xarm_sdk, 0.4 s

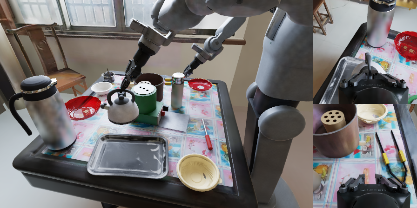R 406 -367 74, 59 2 -81, 2 -100 -2, 25. L 593 146 271, 52 24 -82, 41 -91 -1, 8. Camera 352 675 599, 16 -81 -57, -98 -20 0
right.set_servo_cartesian([406.4, -367.0, 74.5, -178.8, -36.1, 0.3])
right.set_gripper_position(207)
left.set_servo_cartesian([593.4, 145.5, 271.2, -179.4, -34.9, 23.7])
left.set_gripper_position(71)

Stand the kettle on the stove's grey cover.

right.set_servo_cartesian([336.6, -260.0, 114.1, -179.4, -20.9, -3.9])
right.set_gripper_position(202)
left.set_servo_cartesian([574.2, 38.9, 323.4, -180.0, -35.2, 8.1])
left.set_gripper_position(0)
